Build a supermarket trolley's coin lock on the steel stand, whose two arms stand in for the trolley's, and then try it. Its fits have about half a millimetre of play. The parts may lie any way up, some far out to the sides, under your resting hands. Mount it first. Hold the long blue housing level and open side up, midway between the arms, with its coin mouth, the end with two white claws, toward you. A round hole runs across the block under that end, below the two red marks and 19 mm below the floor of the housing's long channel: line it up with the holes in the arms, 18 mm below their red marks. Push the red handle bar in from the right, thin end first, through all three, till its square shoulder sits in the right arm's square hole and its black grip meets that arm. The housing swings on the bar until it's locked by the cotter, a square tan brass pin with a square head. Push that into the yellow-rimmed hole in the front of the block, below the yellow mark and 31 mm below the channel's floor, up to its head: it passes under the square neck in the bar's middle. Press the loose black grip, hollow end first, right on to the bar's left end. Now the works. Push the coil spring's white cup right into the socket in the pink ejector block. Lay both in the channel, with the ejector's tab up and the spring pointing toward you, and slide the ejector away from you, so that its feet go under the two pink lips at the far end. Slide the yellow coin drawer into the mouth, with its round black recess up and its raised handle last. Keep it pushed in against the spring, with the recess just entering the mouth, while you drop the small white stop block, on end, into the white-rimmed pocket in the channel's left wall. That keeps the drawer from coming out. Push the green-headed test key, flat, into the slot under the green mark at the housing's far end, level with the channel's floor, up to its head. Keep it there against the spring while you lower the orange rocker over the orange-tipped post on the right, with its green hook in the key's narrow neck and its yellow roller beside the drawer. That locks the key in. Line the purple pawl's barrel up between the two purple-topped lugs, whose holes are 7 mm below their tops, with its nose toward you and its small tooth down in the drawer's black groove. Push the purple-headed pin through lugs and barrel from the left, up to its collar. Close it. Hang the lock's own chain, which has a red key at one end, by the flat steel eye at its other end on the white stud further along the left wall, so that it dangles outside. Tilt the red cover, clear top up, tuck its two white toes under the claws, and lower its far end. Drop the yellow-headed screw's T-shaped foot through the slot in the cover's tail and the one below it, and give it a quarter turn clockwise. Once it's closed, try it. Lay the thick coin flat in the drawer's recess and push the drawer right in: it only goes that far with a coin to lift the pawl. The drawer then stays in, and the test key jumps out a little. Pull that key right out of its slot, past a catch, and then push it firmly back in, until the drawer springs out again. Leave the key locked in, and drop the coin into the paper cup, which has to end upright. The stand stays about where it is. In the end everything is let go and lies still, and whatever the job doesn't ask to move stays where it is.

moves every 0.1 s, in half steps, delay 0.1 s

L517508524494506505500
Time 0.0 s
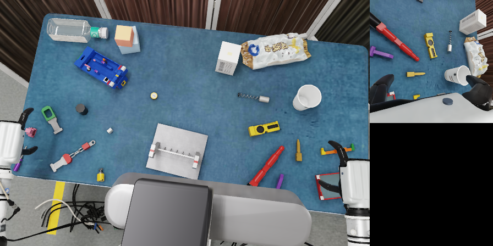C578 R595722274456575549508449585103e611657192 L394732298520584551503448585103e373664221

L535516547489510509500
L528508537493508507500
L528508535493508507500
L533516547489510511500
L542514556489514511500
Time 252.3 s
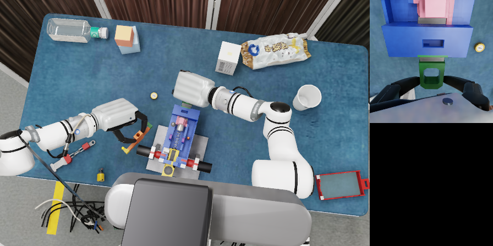C578 R506744327503598518403499524031e551659260 L470730292546573450563513577024e385645248

R497500492 L539440472498504502490e507454491
R498500496 L520466484
R498500496 L530484483503504506490
R497500494 L549492473501502506490
R497500494 L568486462500504504490
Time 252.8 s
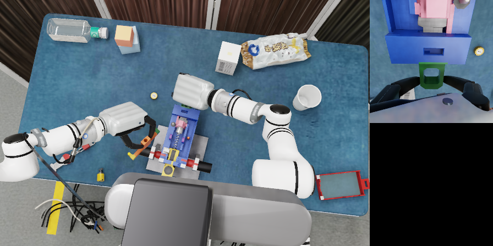C578 R505744325503598518403499523031e551658260 L480720285541575448564516575024e386641248

R498500496 L540492478
R497502494 L545496489506496501490
R497502492 L560502494510490503490
R497500494 L577496488510490499490e528600539
R500500496 L548496495506494499490e529546531
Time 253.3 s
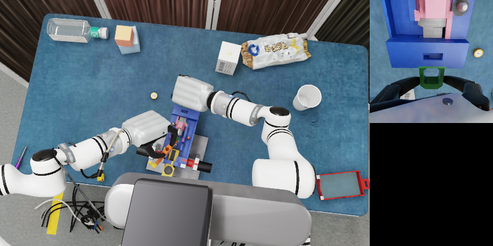C578 R505744324503598517403499523031e551657260 L494720281543577453559515579024e388658252

L543502511512490501490
L557506526516476498490
L550502515512482497490
L532516517508478495490
L521532528508470495490
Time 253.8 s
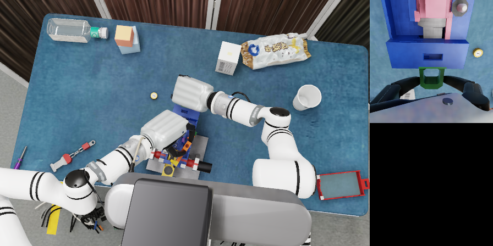C578 R505744324503598518403499524031e551657260 L504721285549581467548507587024e399675259

L518526514504480496490
L508516515501478494490
L501512526503468492490
L500512516502480496490
L497502508499484494490
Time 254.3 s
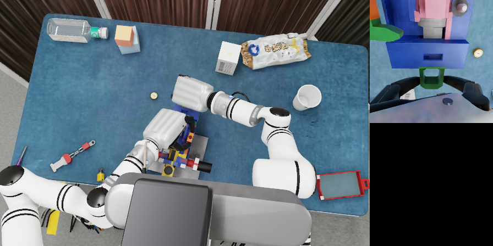C578 R505744324503598517403499524031e551657260 L506726291559579483526502597024e409692256

L492496515499476492490
L495498509500484496490
L500506500e507498505
L500512500500498498490e498494504
L498516502
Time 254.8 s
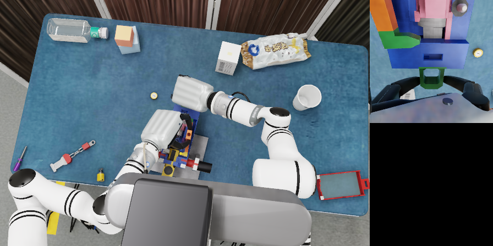C578 R505744324503598517403499524031e551657260 L505727293564576489515501599024e412696254

L500516502
L500514502
L502512500500498500490
L502506500
hold
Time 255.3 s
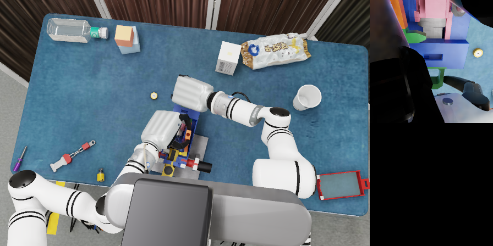C578 R505744324503598517403499524031e551657260 L504729293564576490514501599024e412697254

hold
hold
L502506500500500500508
L500512500
L500516500500502498500
L500514500
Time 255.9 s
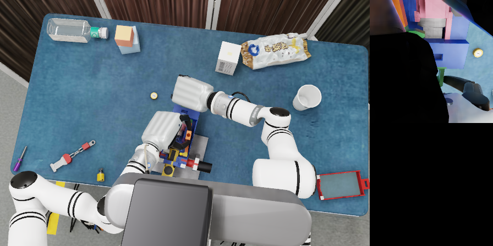C578 R505744324503598517403499524031e551657260 L505731293564576490514501599024e412697253

L500508500e496492504
Le501492508
hold
hold
hold
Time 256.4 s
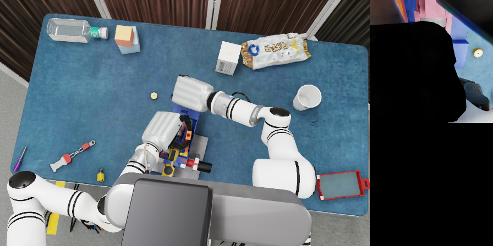C578 R505744324503598517403499524031e551657260 L505732293564576490514501599024e411697253

L500502500
L500506500
L500506500
L500506498
L500506500
L500508500e498494504
L500508498500504500500e491486507
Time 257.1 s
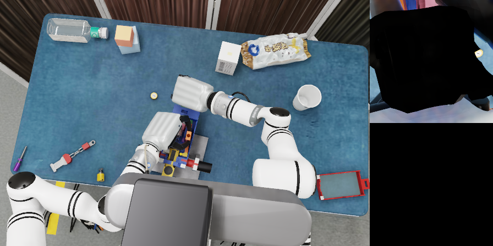C578 R505744324503598517403499524031e551657260 L505734293565575490514501599024e410696253

L500508498500510502500
L500506500498510502500
L500504498498508500500
L500504498
L500506498500500500500
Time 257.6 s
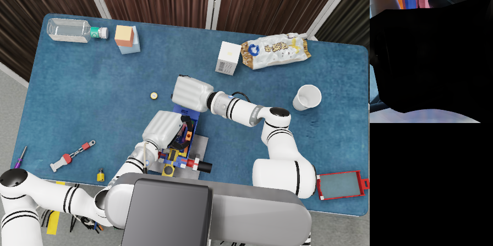C578 R505744324503598517403499524031e551657260 L505735293564576486521501598024e408693254

L500508498
L500508500
L500506500
hold
hold
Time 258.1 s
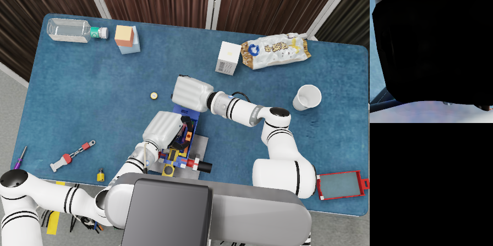C578 R505744324503598517403499524031e551657260 L505736293563576486521501598024e408694254

hold
L500500498500500500520
L500500498500500500520
L500500500500500500509
hold
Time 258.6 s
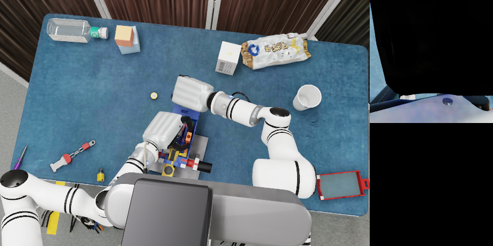C578 R505744324503598517403499524031e551657260 L505736293563576486521501598033e407693254

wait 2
L494486503
L490476503
L490476503
L492482503
L494484503
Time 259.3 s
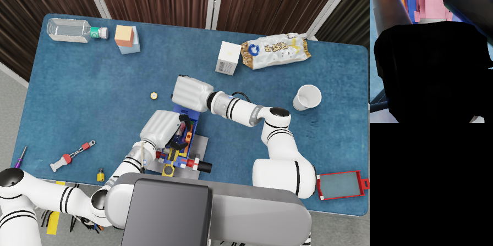C578 R505744324503598517403499524031e551657260 L503733293563576486521501598033e406692255

L494484503
L494484501
L494484501
L494484503
L496490502
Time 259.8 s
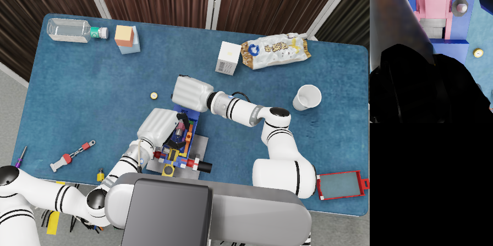C578 R505744324503598517403499524031e551657260 L502729293563576485521501598033e405689256

R498500500500500500525 L498494500
R498500500500500500525
R500500502500502500514
R505496510502502500505
R505494512
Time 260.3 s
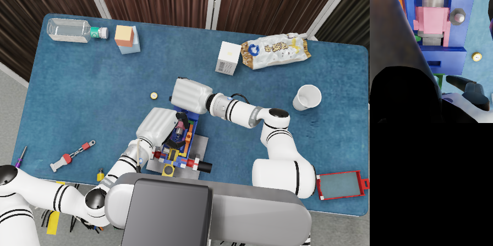C578 R504745322502599516403498523045e551657260 L502728293563576486521501598033e405689256

R505494512
R507496509
R507496509
R507496511
R507494513
